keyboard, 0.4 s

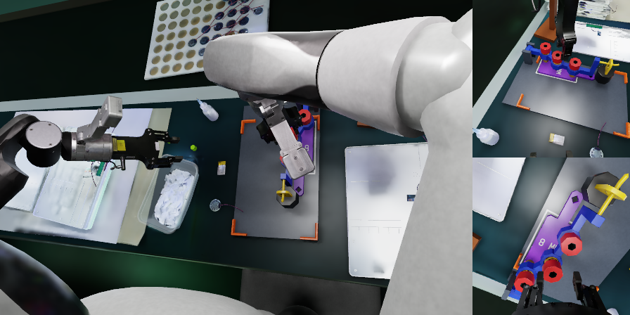R -129 653 287, -1 100 -1, -93 -1 -37, 40. L -376 621 271, 66 74 15, 22 0 -98, 40. Camera 773, -32 89 33, 94 34 0

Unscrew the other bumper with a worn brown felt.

R> a4 r10 s23 e42 L> x1
